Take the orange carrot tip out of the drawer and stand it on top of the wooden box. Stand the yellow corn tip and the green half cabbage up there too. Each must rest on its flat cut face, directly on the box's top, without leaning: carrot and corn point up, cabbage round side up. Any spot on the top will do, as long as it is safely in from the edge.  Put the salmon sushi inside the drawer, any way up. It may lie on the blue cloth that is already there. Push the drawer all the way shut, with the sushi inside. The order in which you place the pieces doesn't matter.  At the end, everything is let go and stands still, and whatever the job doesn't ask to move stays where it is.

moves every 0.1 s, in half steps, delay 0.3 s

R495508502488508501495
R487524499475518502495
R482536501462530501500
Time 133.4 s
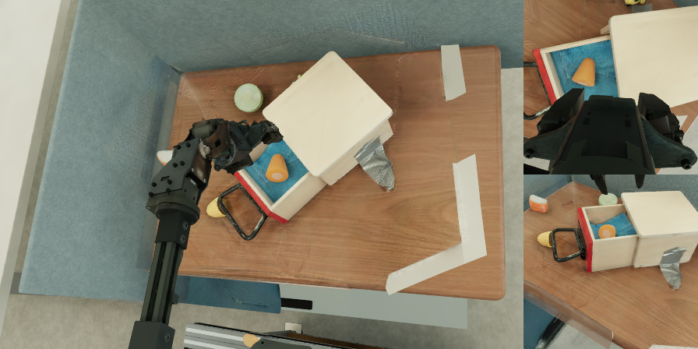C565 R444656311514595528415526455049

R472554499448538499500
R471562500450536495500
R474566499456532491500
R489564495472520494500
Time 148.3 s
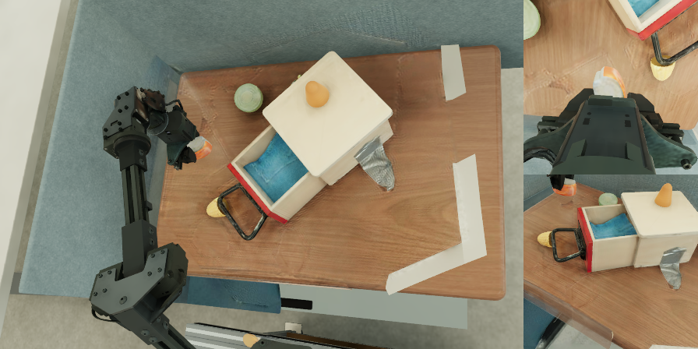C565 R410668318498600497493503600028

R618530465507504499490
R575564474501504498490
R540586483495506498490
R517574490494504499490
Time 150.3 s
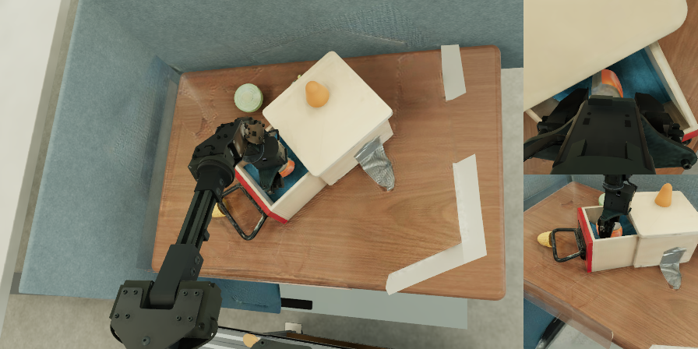C565 R440682310499600502487497599042

R497442507505500502500
R489420504504496502460
R485402504506494501460
R446440474502476501473
R409484444497458503493
R388520426495448502500
R392540423494448504500
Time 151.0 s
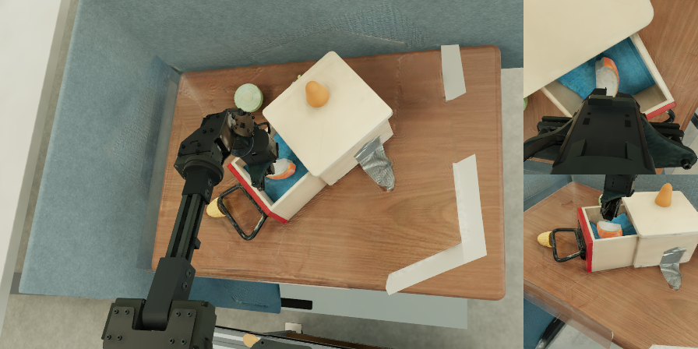C565 R440670308500600502487498599004

R410560427494454504500
R425576432493460501500
R456576447495468498500
R480566467497476497500
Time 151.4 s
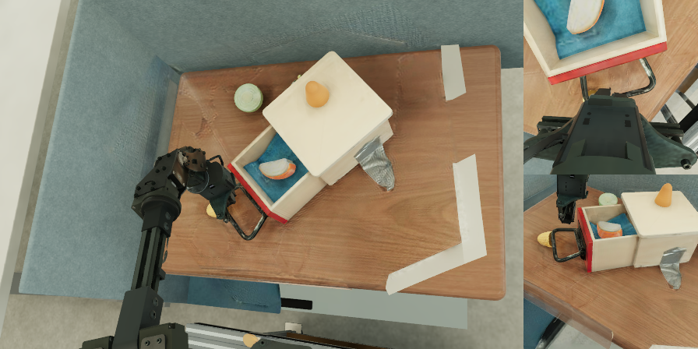C565 R421675296499600498458502591000

R506542496498488499500
R523518517500496500500
R535504533
R550500540498500499500
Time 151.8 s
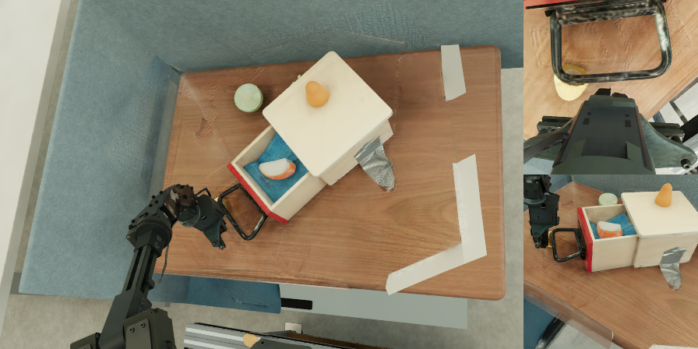C565 R413688288499600497443502582000

R560500553
R571498562
R573498563
R572498560
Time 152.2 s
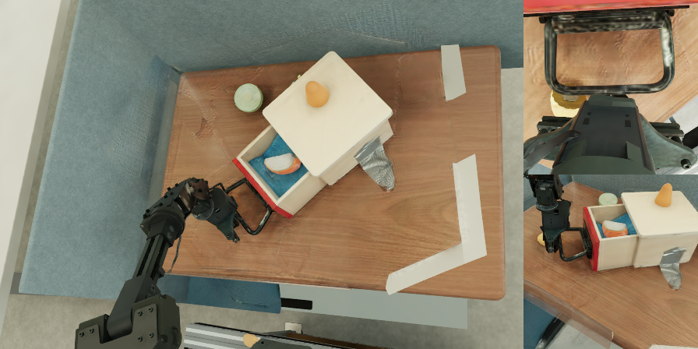C565 R419690291499600495440504580000

R559498550
R548498539
R537498530
R531496525
